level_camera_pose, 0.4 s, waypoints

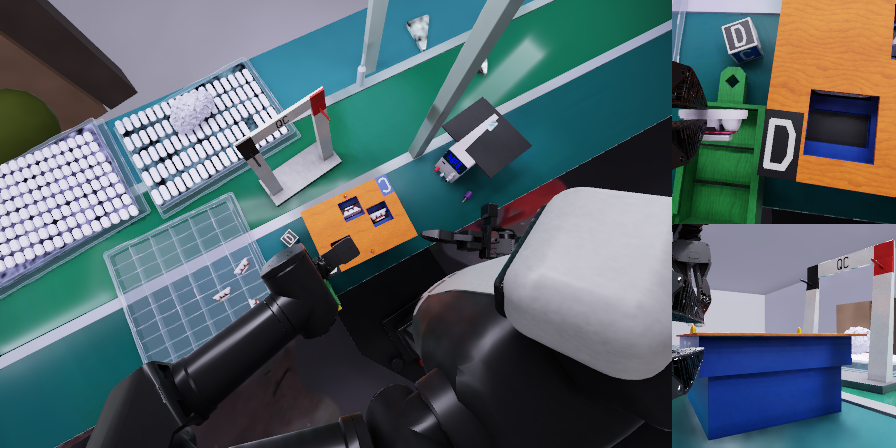R 274 814 126, -99 0 16, 0 100 0, 19. L -83 762 18, -7 99 11, 52 12 -85, 7. Camera 927, 0 98 19, 100 0 0
R568704281401500516500600500019 L479690255493599511552512415007

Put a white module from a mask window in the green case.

R568704281401500516500600500020 L477709243492599513548515414000
